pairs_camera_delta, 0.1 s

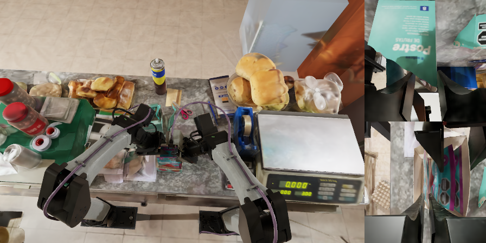R -17 144 791, -78 32 53, 4 -83 56, 6. L -70 111 819, 33 43 84, 6 -90 43, 33. Camera 894, 1 -43 -90

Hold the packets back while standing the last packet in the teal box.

R: position x=+5 y=+0 z=+7 rotation rx=-0.5 ry=+2.0 rz=-0.4 grip=-6 | L: position x=+0 y=+0 z=+0 rotation rx=-0.1 ry=+0.0 rz=+0.0 grip=-1
